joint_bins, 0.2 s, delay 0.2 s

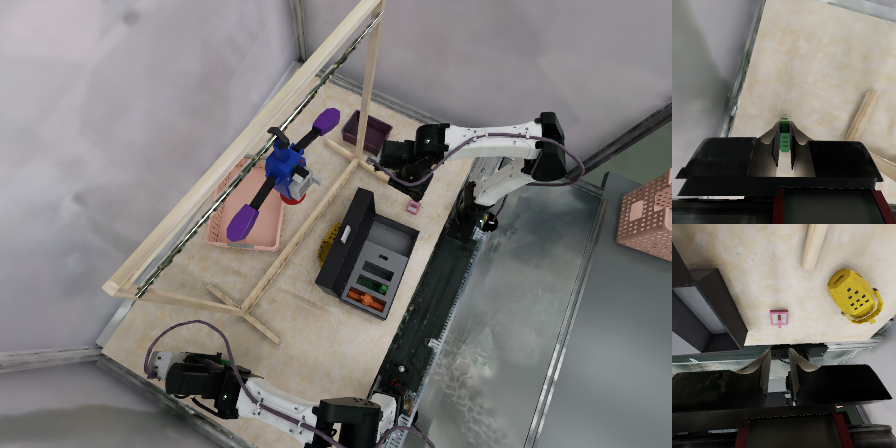R joints 19 79 61 -73 1 19, 174 -236 112, 1 -2 -100, 0 -100 2, 30. L joints 16 109 76 -10 -1 0, 482 442 89, 72 21 -66, 28 -96 0, 14. Camera 206 209 1007, 14 -27 -95, -89 -46 0

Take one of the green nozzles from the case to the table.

128 128 128 128 128 128 86 128 128 127 129 128 128 0
